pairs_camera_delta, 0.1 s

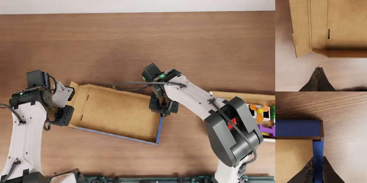R 98 77 882, 4 43 90, 98 17 -13, 9. L -258 94 796, 5 30 95, 97 20 -12, 0. Camera 886, -1 -35 -94

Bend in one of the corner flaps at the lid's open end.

R: position x=+1 y=-1 z=+3 rotation rx=+0.0 ry=+0.5 rz=+1.1 grip=-9 | L: position x=-12 y=+19 z=+12 rotation rx=-3.0 ry=-1.4 rz=+0.1
